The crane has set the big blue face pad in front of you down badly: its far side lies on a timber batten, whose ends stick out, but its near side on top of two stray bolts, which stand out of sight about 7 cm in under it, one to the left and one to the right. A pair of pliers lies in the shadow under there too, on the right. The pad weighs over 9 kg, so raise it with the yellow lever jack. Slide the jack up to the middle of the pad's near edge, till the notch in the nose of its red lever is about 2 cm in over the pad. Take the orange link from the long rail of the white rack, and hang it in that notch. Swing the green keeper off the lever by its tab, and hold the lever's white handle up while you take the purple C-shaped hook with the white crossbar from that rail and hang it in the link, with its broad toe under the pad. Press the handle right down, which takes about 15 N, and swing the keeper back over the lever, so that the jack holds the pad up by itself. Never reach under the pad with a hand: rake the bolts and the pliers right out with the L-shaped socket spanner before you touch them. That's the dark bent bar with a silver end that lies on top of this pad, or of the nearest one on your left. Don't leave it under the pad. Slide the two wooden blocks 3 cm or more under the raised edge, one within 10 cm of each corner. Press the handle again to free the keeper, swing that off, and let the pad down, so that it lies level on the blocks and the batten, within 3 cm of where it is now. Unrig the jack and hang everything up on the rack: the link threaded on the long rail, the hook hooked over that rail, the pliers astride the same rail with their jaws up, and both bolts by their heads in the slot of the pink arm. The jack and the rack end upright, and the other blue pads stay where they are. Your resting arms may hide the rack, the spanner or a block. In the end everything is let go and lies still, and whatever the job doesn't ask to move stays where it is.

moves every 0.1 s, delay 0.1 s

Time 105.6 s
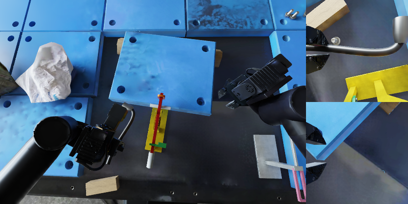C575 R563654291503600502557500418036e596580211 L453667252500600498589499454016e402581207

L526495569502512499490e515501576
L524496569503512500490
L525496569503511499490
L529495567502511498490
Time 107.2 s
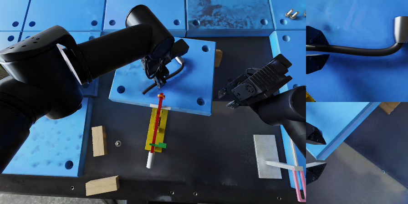C575 R563654291503600502557500418036e596580211 L496672317502600499557498418016e449561275

L501505502
hold
hold
hold
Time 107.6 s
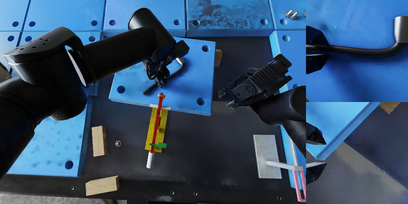C575 R563654291503600502557500418036e596580211 L497674317502600500557499418016e452561275

hold
L501499501499499500530
L501499501499500500530
L500499502500500500525
Re513491507 L498500501501500501510
Re516488509 L497485501
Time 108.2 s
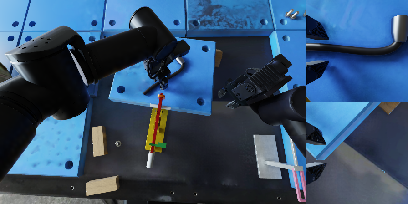C575 R563655291502600502557500418036e597580212 L497673317502600499557498418043e452561275

L498470499
L482466501
L465470498
Re510491507 L447479493
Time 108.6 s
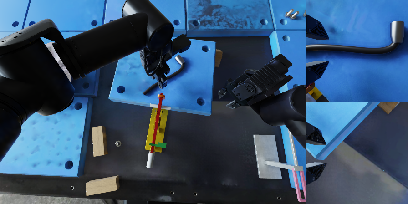C575 R563654291503600502557500418036e601577214 L491661316502600500557499418044e439559276

Re512489509 L442486489e436491495
R490500507 L444492476500501499500e435491488
R476500513 L445494470501502500500
R459500522 L459499454501503499500
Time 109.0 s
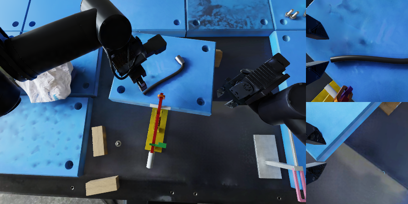C575 R559655294503600502557500418036e599577220 L471656307503600500555498417044e415557271

R450500529e468513537 L470503446501504498500
R444499531e465509542 L476506440499505498500e456496469
R447498532 L475506440500505498500e459491470
R446498532 L474505441500506498500
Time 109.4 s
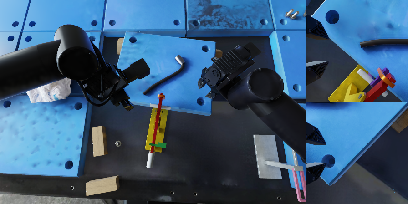C575 R541655304503600502557500418036e588581231 L462656289507600502550498414044e398557261

R445498531 L473505439500506499500
R447499529 L475505439500505499500
R447500527e458489538 L476505437499505498500
R448504517e462488531 L475506438499505498500
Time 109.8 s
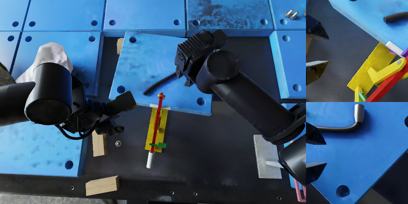C575 R519655315502600502556500417036e570582245 L454658266510599504543499409044e383552247

R452505509 L474506437499505498500
R460508498 L473508436499505498500
R468509494 L471510436499505499500
R480507495 L470514436498505499500
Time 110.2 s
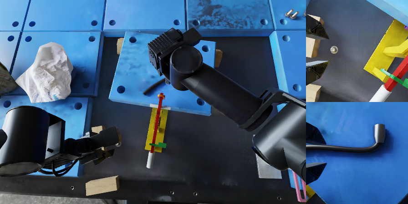C575 R500659318503600502557500418036e556578253 L443661242515599506534501406044e373544231

R485504496e493492510 L470516437498505498500
R493502499e501490513 L466519439498505499500
R501500503 L463522440498506500500
R503500503 L463524443499506499500
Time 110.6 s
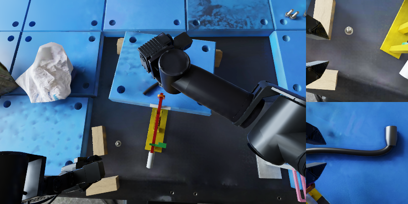C575 R496660316502600502557500418036e553576256 L434667224520598506526501404044e369538222

R501500500 L463525444499506499500
Re505492509 L466522451499505500500
Re506490512 L473518459499504499500
R503498504 L482513472499503499500
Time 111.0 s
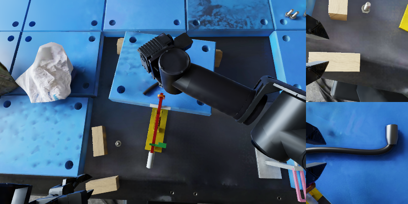C575 R496660316502600502557500418036e554575258 L421677204524597506518501402044e369538217

R501499502 L486509479
L494504490e500502494
Re501496504 L497501494e500499494
Re501496504 L497500494
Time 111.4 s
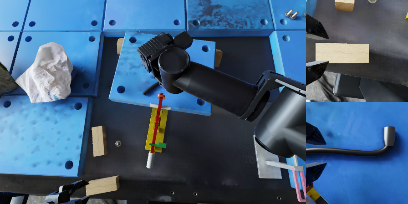C575 R496660316502600502557500418036e555573259 L418679201524597505517501401044e369539216

R501499502 L497500494
L497500499
L497500499
L498500499
L498500499
L498500499
L498500499
L498500499
L498500500
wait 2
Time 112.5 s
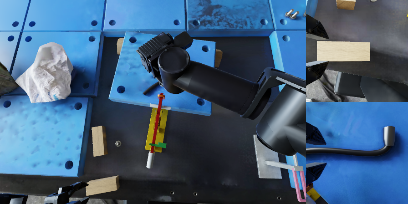C575 R497660317503600502557500418036e555573260 L418679199524597504517500401044e369539215

hold
R499514503502500502500 L499501500500501500536
R499528505505500504500 L500501500500501500536
R501532500504500503500 L500501500500500500527
R500529498502500502500 L500501500500500500510
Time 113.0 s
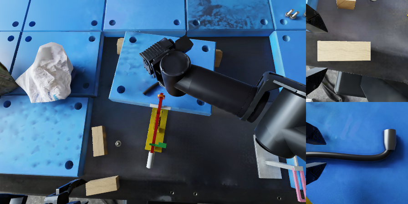C575 R496668319499600509557508418036e554574258 L418679199524597504516500401078e369540216

R499521499 L503510500
R499516498 L506520501
R499508499 L512532501
R500503497 L514541500
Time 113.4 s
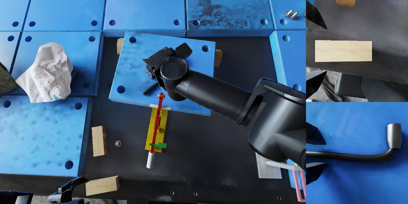C575 R496674320498600509557509418036e552575257 L419686199523597504516500401079e371546216

R499501498 L513534500
R499501498 L510524500
R500501498e502497504 L505512500
R500501498e502497504 L503504499
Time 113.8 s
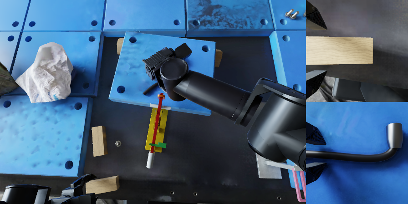C575 R496674319497600509556509418037e552575257 L422697199524597504516500401079e376555217

hold
R501501499
R501501499
hold
hold
R501501499
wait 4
R501501499500500500464 L500500500500500500460
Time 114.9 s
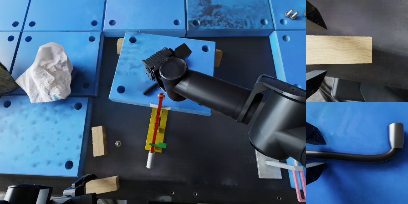C575 R496674319498600509557509418037e552575258 L422697199524597504516500401079e376556217

R501500500500500500464 L500499500500500500460
R501500500501500500474 L500499500500500500460
R499499499500500500486 L500499500500500500460
R498498499500500500486 L500499500500500500460
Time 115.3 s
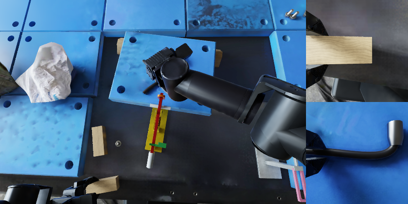C575 R496674319498600509556509418016e553575258 L422697199524597504516500401052e376556217

R498498499500500500486 L500499500500500500460
R502481500 L501483502500500500460
R505464500 L501467503
R526470503503505502490 L506461521500494500490
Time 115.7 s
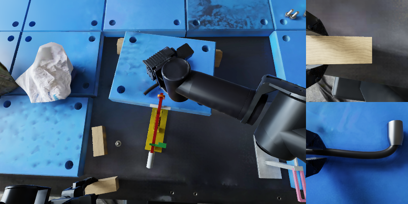C575 R498670317499600507556506417016e557575257 L423693199523597504516500401052e375553217

R545483502503509502490 L509462538499489500490
R562497495501510501490e553500484 L515464554501487499490
R559498493501509502490 L514466559501487500490
R556496487502502502490 L515466558501487500490
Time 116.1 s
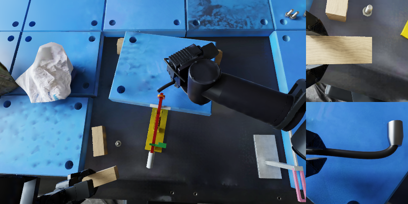C575 R521665315498600509545509411016e579574251 L427676215522598505534497406052e369540219

R554496481502495501490 L517466561502486500490
R550497471501487501490 L517469561501487500490
R547497466501481501490 L518471564502488499490
R547497462501479500490 L520476567503488500490
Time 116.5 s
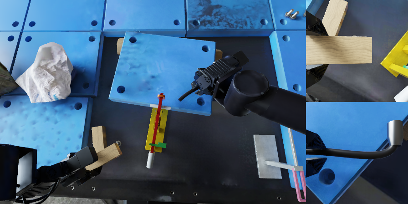C575 R540665305495599510556511418016e598569242 L432665234520598507550496414052e369536222

R547497461500478500490e543471468 L521481568503489500490
R546497461500477500490e537470469 L526488570503491499490
R546498463501478500490 L524494571503491500490
R541504459501476499490 L525497570503491499490e519534523
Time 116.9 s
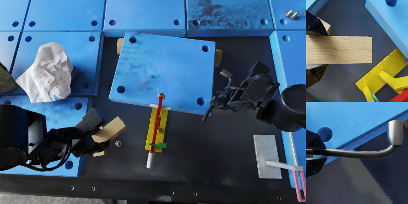C575 R561665285491599507582511444016e616556229 L441659261516598511565497424052e373543231

R535509454501473499490 L526498569502491499490e523536523
R521524461500479500490 L526500562501490499490
R513537473500486500490 L527500561501491499490
R502537487500492500490 L526498568502491499490
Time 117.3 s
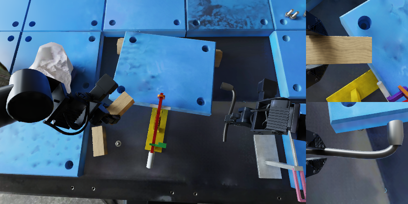C575 R573675270490599506595511472016e621550224 L450660286514598514575498434052e383555242

R497532496 L526498568502491499490
R495521503 L528497566502491499490
R497513503 L529497564501491499490e545519533
R497506504 L537498554501491499490e549519529
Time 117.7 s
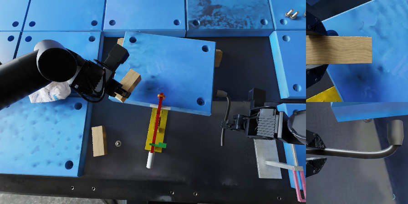C575 R573685268491599504596510474016e618555225 L459660311512598516583499444052e398563255

R496501505 L547500543501490499490
R496499505 L554502523500492499490
R496498504 L556501513500493499490
R496498504 L556502502500494498490
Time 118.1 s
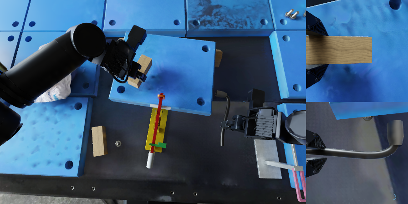C575 R573686268491600504596510474016e617556225 L477662322509598518589500455052e417569263

R496498504 L554503497500495499490
R497498504 L553505493500495499490
R497498504 L554504493500495499490
R497498504 L548506493499496499490
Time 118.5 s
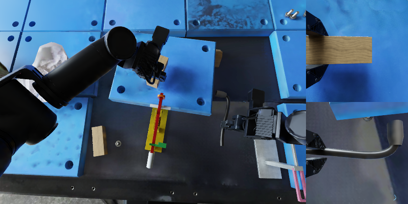C575 R572686268491599504596510474016e617556225 L497663321507598520593501462052e432573264

R497499504 L543509494499496499490
R498499504 L524513497
R498499503 L510514497
R499499503 L500509500
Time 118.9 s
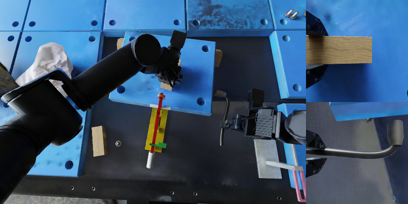C575 R572686268491599504596510474016e617556225 L508668320507598519594500466052e442574264

R499499502 L500502500
R499499502 L502499500
R499500502 L502499500
R499500502 L502499500
R499499502 L502499500
R499499502 L502499500
R499500502 L502499500
R499500502
R499499502
R499499502
R499500502
R499500502
R499499502
R499499502
R499500502
R499500502
R500499502
R501513501 L500500501500500499529
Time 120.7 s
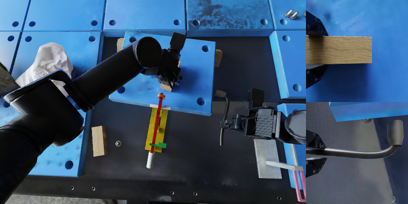C575 R572686268490599504596510474016e617557226 L508669319507598519594500466052e443575264

R502527499 L500500501500500499529
R497529496500498500490 L498500501500500500526
R492525495500496500490 L497501500500500501511
R485517500500494500490 L497485500
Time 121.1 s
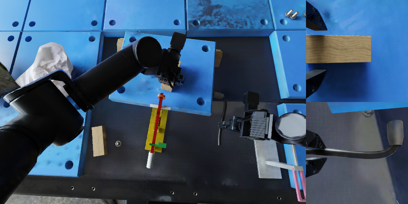C575 R571696268490599506597511477016e612562228 L509668320508598520594499466079e442574264

R480511502500492500490 L497470500
R478507505500492500490 L481467501501498500500e471498500
R480505505500493500490 L464471500501496500500e459500495
R485503501500493500490 L443482501502495501500
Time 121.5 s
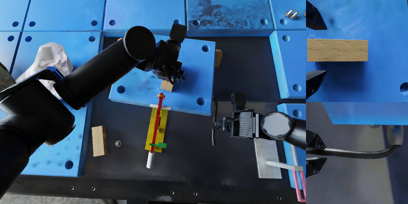C575 R564700269490599504599511488016e608566230 L503655319508598520595499468080e433574262

R488502498500494500490 L437489498502493500500
R495501489500494500490 L432495491501492502500
R499501481500493501490 L434496485501492501500
R503501473500493500490 L442501472502492501500
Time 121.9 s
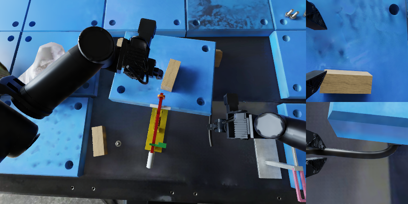C575 R561700266489599504599511497016e607567230 L479649317506597524597499478080e413574253

R504500468499492500490e508498484 L446505460502491501500
R501500465498492500490 L458511446500492501500
R501500466499493500490 L465515440500492502500
R500499465499492500490 L473517435500493501500e472496443
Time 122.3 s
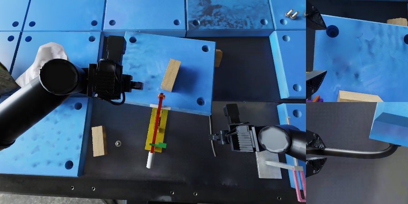C575 R562700255489599502599510507016e610566226 L464650304503596529599500490080e397573238

R501499462498492500490 L475517432499493501500e474492443
R500500460499492501490 L476518432499493500500
R500500460499492501490 L476519432499494500500
R501500457498492500490 L471522434499494501500
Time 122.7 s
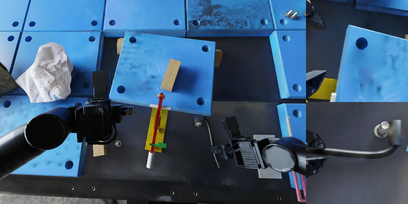C575 R563700239489599500597511521016e613563221 L454655278500595533600499502080e385568216

R500500457499493500490 L469525436499494501500
R500499457499493500490 L465529439498495502500
R500499456498492500490 L463531441497496502500
R500500457499492500490 L459534446498496502500
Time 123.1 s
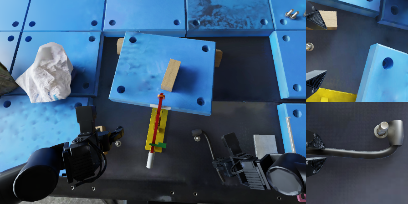C575 R563700223489599498594511531016e615562216 L441665259497594535599499512080e379559203

R500500458499492500490e502499482 L457536449498496501500e496484475
R501499455498493500490e502500481 L462532455498497501500e499489478
R500499455498493500490 L467526462498497502500
R500499462499494500490 L478518473
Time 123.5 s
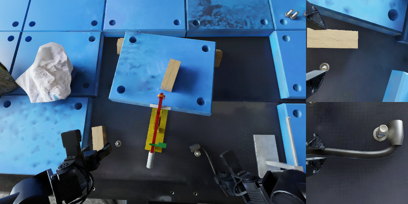C575 R564700208490599497590510542016e616562210 L427676244495594535599499517080e377554196

R500499467499495500490 L485512481499499501500
R500499477499496500490 L493506490
R500500483 L497504493
R500500492 L498502496
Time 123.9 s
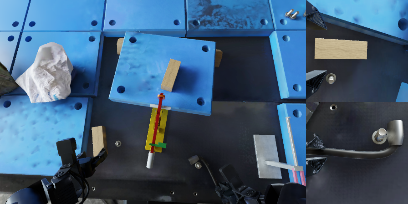C575 R564699199490599496588511546016e616562208 L424679240494594534598499518080e378553194

R500500495 L498502497
R500500497 L498502497
R500500498 L498502497
R500500498 L498501497
R500500498 L499501497
R500500498 L499501497
R500500498 L499501498
L499501498
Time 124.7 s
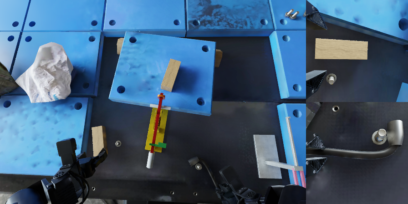C575 R564699198490599496588511547016e616562207 L424679240494594534598499518080e378553194

L499501498
L499501498
L499501498
L499501498
hold
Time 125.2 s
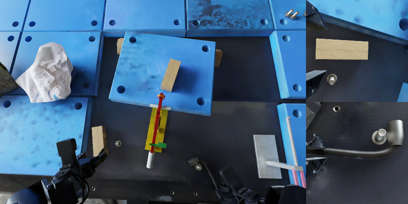C575 R564699198490599496588511547016e617560207 L424679239494594534598500518080e378553194

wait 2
R499487503
R499475507
R502469517500507500490
R506468526500513500490
R511481540501522500490
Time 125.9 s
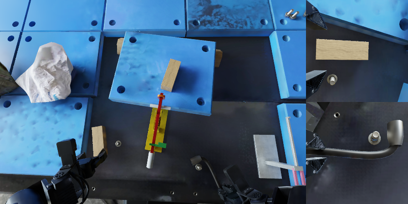C575 R564690200490599495591511541016e620555208 L424679239494594534598500518080e378553194

R514495549500530500490
R517501557500530499490
R518502561501528499490
R515503564502521500490
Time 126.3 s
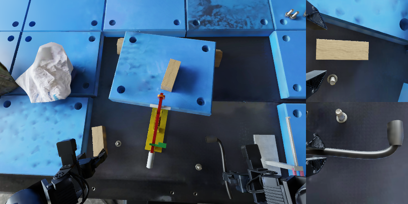C575 R571687221489599498599511495016e622551210 L424679239494594534598500518080e378553194

R514503564502515500490
R510504564502509500490
R508504565502504500490e491514513
R507504565502503500490e489516515
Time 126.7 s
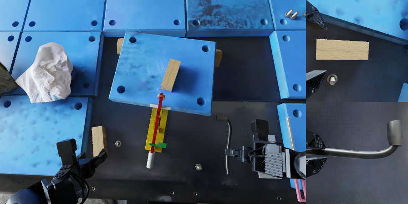C575 R575689241489599499598510482016e621553215 L424679239494594534598500518080e378553194

R508504566502504500490
R509504563
R508503566502502500490
R508502567502503500490
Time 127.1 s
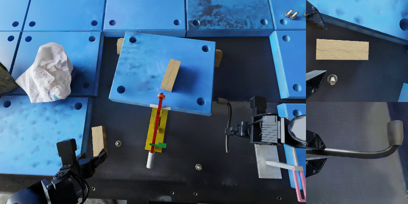C575 R580692266490599499597510479016e614560225 L424679239494594534598500518080e378553194

R508502566502503501490
R507501558502503501490
R507500550502503500490
R504500535
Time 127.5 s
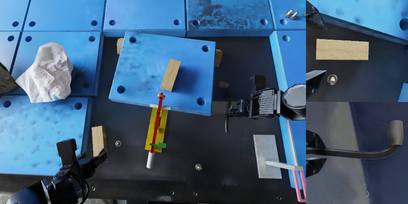C575 R583694287489599501596511475016e606565236 L424679239494594534598500518080e378553194

R502499524
R501498512
R500498507
R499498504e498503498
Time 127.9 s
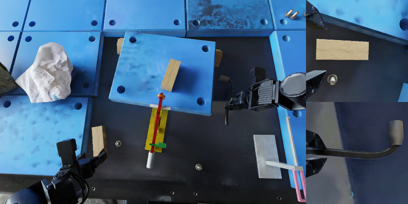C575 R584694292489599501596511475016e603566241 L424679239494594534598500518080e378553194

R499498504
R498498504
R499499503
R499499503
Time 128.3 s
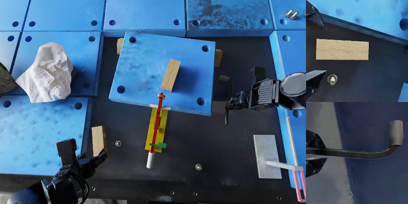C575 R584694293489599501596511475016e602566241 L424679239494594534598500518080e378553194

R499498503
R499498503
R499498503
R499498503
R499498503
R499498503
R500499502
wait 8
R498508501500496500490
R497517503500492500490
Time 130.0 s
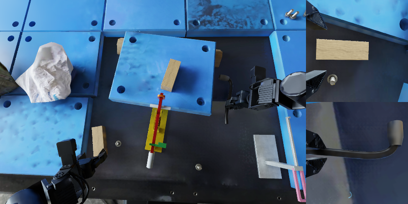C575 R584695294489599502596511476016e601567242 L424679239494594534598500518080e378553194

R494515503499487499490
R493509504500483499490
R494504507500481500490
R494502505500480499490
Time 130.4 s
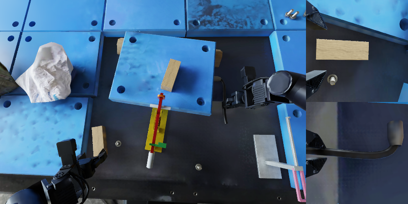C575 R581700295488599499599512499016e594568248 L424679239494594534598500518080e378553194

R494500505500479499490
R492500503500479500490
R493500505500480499490
R493500505500480499490
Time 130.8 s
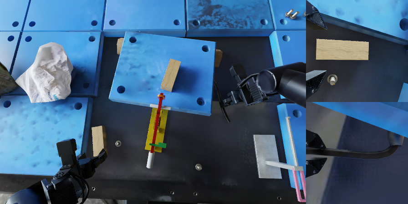C575 R579700297489599496596511525016e590567253 L424679239494594534598500518080e378553194

R492500505500479500490
R493501505500479500490
R493501505500480499490
R493500505500480499490
